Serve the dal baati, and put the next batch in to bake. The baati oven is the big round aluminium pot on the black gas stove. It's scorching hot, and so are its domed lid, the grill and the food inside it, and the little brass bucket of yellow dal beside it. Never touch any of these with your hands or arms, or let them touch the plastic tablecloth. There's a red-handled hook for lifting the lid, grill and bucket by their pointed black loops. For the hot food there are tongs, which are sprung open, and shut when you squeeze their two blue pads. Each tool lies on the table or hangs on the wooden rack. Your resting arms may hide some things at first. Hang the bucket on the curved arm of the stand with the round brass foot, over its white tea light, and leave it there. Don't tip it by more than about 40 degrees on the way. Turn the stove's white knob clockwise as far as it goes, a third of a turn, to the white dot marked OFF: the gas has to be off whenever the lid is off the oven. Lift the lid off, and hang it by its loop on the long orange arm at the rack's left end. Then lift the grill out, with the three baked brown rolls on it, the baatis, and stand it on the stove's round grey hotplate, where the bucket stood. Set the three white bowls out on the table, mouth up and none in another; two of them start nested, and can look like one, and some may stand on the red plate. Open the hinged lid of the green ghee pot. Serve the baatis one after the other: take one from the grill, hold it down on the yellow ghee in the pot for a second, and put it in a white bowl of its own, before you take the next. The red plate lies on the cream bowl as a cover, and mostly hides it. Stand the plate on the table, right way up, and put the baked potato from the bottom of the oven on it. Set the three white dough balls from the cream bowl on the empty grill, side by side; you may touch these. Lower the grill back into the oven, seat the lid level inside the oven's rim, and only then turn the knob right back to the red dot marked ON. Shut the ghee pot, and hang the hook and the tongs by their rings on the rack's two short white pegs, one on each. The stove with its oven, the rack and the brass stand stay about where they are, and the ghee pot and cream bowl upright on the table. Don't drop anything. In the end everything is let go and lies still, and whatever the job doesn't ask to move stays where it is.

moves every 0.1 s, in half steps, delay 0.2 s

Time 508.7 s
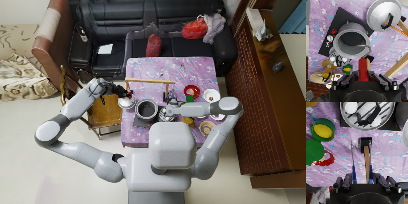C563 R532816429504572570400499506047e601710352 L455770409552582525462496592022e375692309

R509530509
R504512502
hold
hold
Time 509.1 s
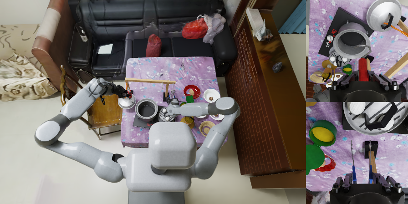C563 R535824431505572569400499507047e600715353 L455770409552582525462496592022e375692309

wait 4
R502504514500498500500
R503508528500496500500
R506510534
R506514530500498500500
R503516526
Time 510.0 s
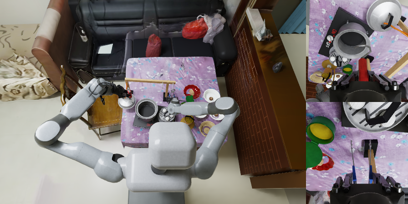C563 R535825436503572569400499505047e600715354 L455770409552582525462496592022e375692309

R505516524
R504512514
R501508510
R499506512
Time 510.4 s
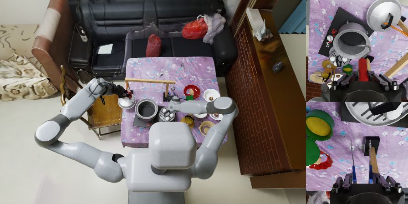C563 R536827441502572570400499504047e599717355 L455770409552582525462496592022e375692309

R500506514
R499504510
R498508504
R498512500
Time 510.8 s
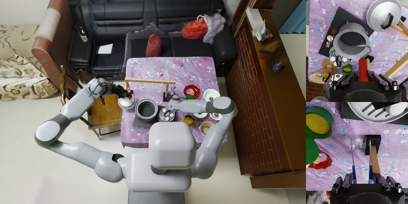C563 R536828443503572570400500504047e598718355 L455770409552582525462496592022e375692309

R498516500
R500512500
R500506500500500500525
R500502500500500500525
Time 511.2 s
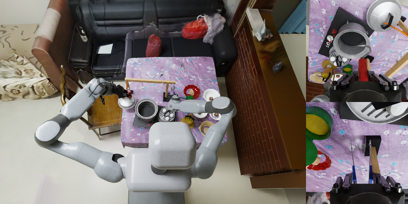C563 R536830443502572569400499504051e597719356 L455770409552582525462496592022e375692309

R500502500500500500517
R500502498500500500505
hold
hold
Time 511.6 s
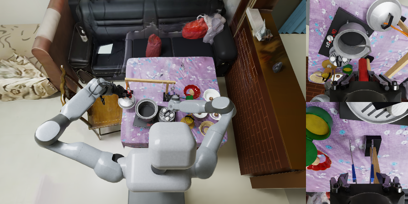C563 R536830444502572570400499504072e597719356 L455770409552582525462496592022e375692309

R500502496
R500502496
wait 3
R500492484
R498482470
R497470458
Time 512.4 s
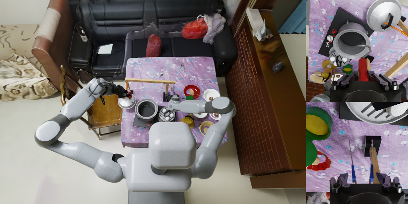C563 R536830442503572569400499504072e598718355 L455770409552582525462496592022e375692309

R498464452
R533470458494510501460
R569478468486520502460
R599484488482532504460
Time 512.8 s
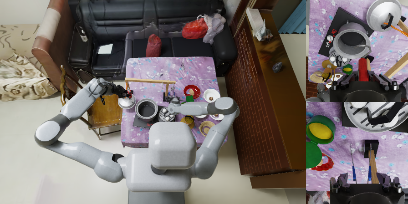C563 R537825433504573568400500507062e602715352 L455770409552582525462496592022e375692309

R613488502481538506466
R618492524481540508478
R617492538483540508490
R608492543483538508500
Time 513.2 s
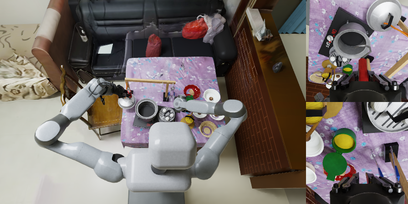C563 R561825431518584551406499534009e609713347 L455770409552582525462496592022e375692309

R598494545485536510500
R573496537489528507500
R553500526493520505500
R524500513496510502500
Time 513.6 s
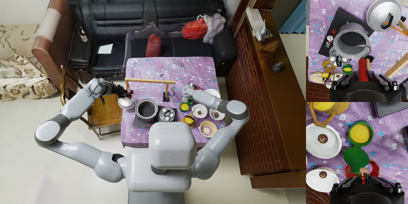C563 R579824438523590537416499554008e611714345 L455770409552582525462496592022e375692309

R507500505
R496500502
hold
hold
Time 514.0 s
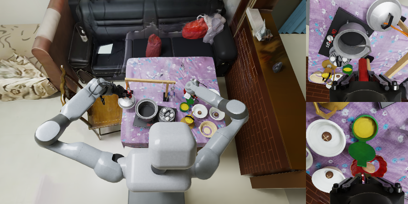C563 R581824439523591535417500556008e611715346 L455770409552582525462496592022e375692309

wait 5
R504516503
R509530507
R513546506500502500500
R513552505
R488532481
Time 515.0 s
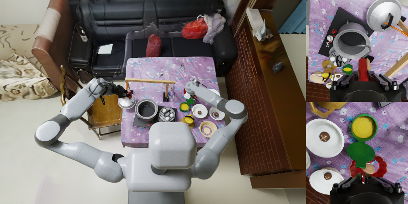C563 R582829441522591536417498556008e610716347 L455770409552582525462496592022e375692309

R463506458
R445502448
R445504448
R450516450
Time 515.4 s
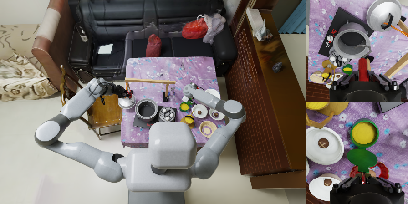C563 R576833435523591535418499557008e609718348 L455770409552582525462496592022e375692309

R450526452
R454540453
R456548457
R465556462
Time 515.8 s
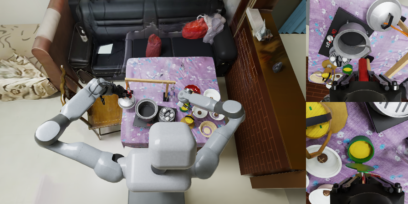C563 R567837426523591536418498557008e608720349 L455770409552582525462496592022e375692309

R470564467
R481566474
R488564481
R495550491
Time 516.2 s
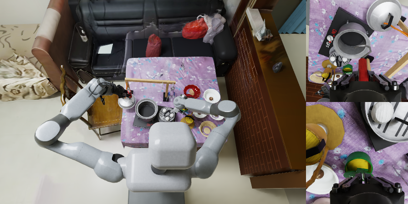C563 R561849420523591535418498557008e604725352 L455770409552582525462496592022e375692309

R497540494
R500520498
R502508498
R504502500
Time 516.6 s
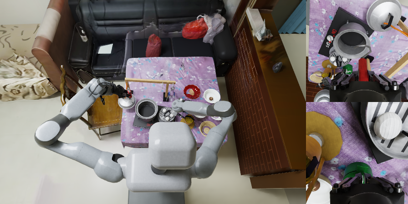C563 R560856419523591535418499557008e602729354 L455770409552582525462496592022e375692309

R504502500
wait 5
R502482498
R502462498
R500424500501500508519
R502400502502500516519
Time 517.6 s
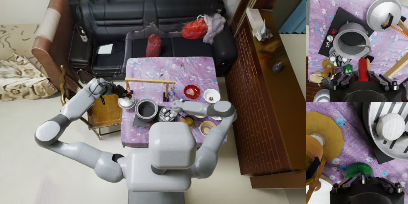C563 R560852418522591534417499556010e607726350 L455770409552582525462496592022e375692309

R520382496505500538513
R533376488505498558500
R562382480504500568500
R576392479504502568500
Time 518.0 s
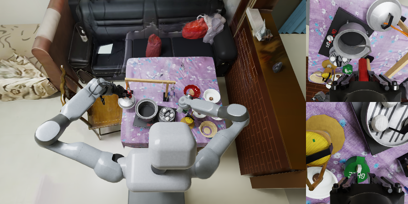C563 R562831414492594534418474552025e623722330 L455770409552582525462496592022e375692309

R585410474502504564500
R583420474499502561500
R571440483498504547500
R555456491500504532500
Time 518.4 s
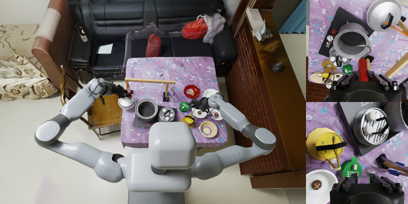C563 R574815407451581531436442551026e639725303 L455770409552582525462496592022e375692309

R526476499502502516500
R515490504
R500492504
R498494504
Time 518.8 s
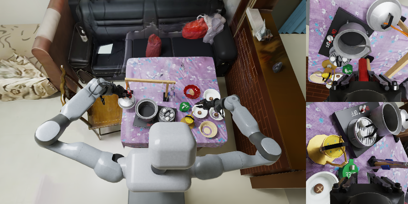C563 R579811406443576532444436552026e641727296 L455770409552582525462496592022e375692310

R497494504
R497494504
R498494502
R498494502
R498494504
R497494504
R497494504
R498494502
R498494502
R497494504
R497494504
R498494504
R497494504
R497494504
R496494502
R496494502
R498494504
R498494504
R498494504
R498494504
R498494504
R496494502 L520508500
R496494502 L540518501500498500490
R496494502 L578534497498496500490
R498494504 L600544498498496500490
R498494504 L618552492498496500490
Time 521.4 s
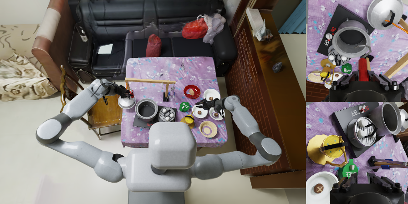C563 R579811406443575532444435552026e641727295 L465774411551581527458496591022e379691316

R498494502 L620556495498494500490
R498494502 L624560491498496500490
R498496502 L620560493500496500490
R498496504 L618564494500494500490
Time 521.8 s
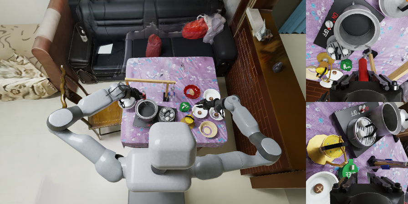C563 R579811406443575532444435551026e641727295 L486784412550582530454496589022e388691329

R498496504 L616568496498494500490
R500494504 L604576495498494500490
R500496504 L589580501500492500490
R498496502 L560568499498494500490
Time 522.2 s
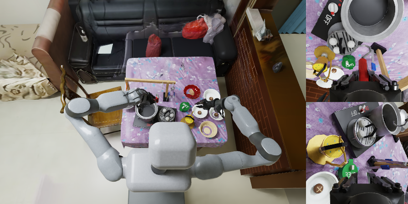C563 R579811406443575532444435551026e641727295 L509797412548582532449496586022e402696345

R498496502 L542552497498496500490e532544534
R498496502 L519522506e510530517
R498496502 L510508499
R498496502 L502496504
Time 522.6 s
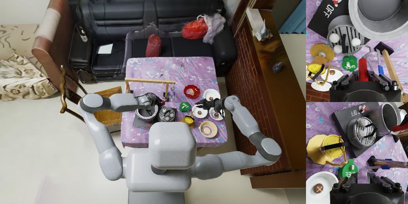C563 R579811406443575532444435551026e641727295 L518809411546582533446497584022e411702354

R498496502
R500496502
hold
hold
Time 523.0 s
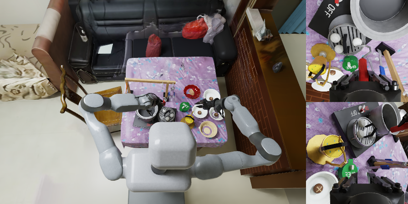C563 R579811406443575532444435551026e641727295 L518808411546582533446497584022e411703355

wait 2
L509502489
L517502476500498500490
L529504458498498500490
L535504453498498500490
L533498454498498500490
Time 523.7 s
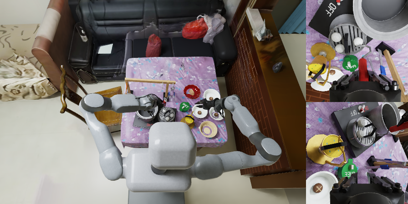C563 R579811406443575533444435551026e641727295 L521808409545582535444496583022e413704355

L529494456
L521482471498500498490
L510472485
L503468496
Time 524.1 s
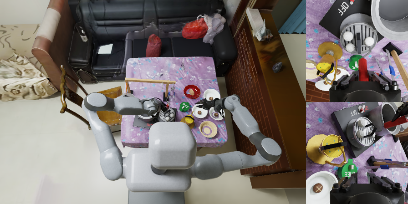C563 R579811406443575533444435551026e641727295 L526807401545583534443497582022e415703356

L502470498
L502464498
L502454498e487486490
L504450502e488484487
